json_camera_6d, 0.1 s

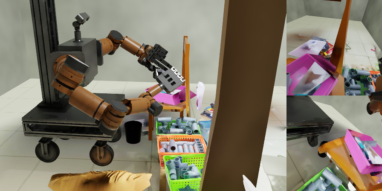R 145 -111 1864, -31 16 94, -95 -5 -30, 28, tips -97 -77 146, -99 -117 147, -63 -119 142, -37 -90 43, -19 -109 35. L 144 -173 1871, 65 74 17, 51 -25 -82, 63, tips -95 72 151, -112 137 155, -87 154 152, -36 90 43, -18 109 35. Camera 973, 0 -94 -34
{"right": {"position": [0.145, -0.111, 1.864], "rotation": [-0.003, 0.986, -0.169, -0.951, -0.055, -0.303], "gripper": 0.028, "thumb": [-0.097, -0.077, 0.146], "index": [-0.099, -0.117, 0.147], "middle": [-0.063, -0.119, 0.142], "ring": [-0.037, -0.090, 0.043], "little": [-0.019, -0.109, 0.035]}, "left": {"position": [0.144, -0.173, 1.871], "rotation": [0.568, -0.623, 0.538, 0.507, -0.250, -0.825], "gripper": 0.063, "thumb": [-0.095, 0.072, 0.151], "index": [-0.112, 0.137, 0.155], "middle": [-0.087, 0.154, 0.152], "ring": [-0.036, 0.090, 0.043], "little": [-0.018, 0.109, 0.035]}}

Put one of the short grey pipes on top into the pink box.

{"right": {"position": [0.145, -0.111, 1.864], "rotation": [-0.005, 0.985, -0.170, -0.951, -0.057, -0.303], "gripper": 0.026, "thumb": [-0.095, -0.077, 0.146], "index": [-0.099, -0.117, 0.147], "middle": [-0.064, -0.119, 0.142], "ring": [-0.037, -0.091, 0.042], "little": [-0.019, -0.109, 0.035]}, "left": {"position": [0.144, -0.172, 1.871], "rotation": [0.565, -0.625, 0.540, 0.503, -0.257, -0.825], "gripper": 0.025, "thumb": [-0.095, 0.074, 0.149], "index": [-0.097, 0.117, 0.149], "middle": [-0.060, 0.114, 0.140], "ring": [-0.037, 0.090, 0.043], "little": [-0.018, 0.109, 0.035]}}
